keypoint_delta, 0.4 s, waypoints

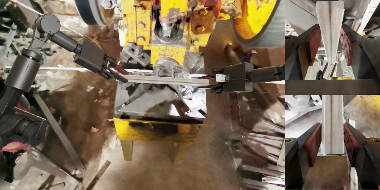R 246 857 559, -51 77 39, 7 -42 91, 30. L -75 847 584, 71 70 -5, 7 0 100, 28. Camera 935, 0 86 50, 100 0 0

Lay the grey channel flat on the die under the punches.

R501505507501487528497512474 L500506507497499474502499528
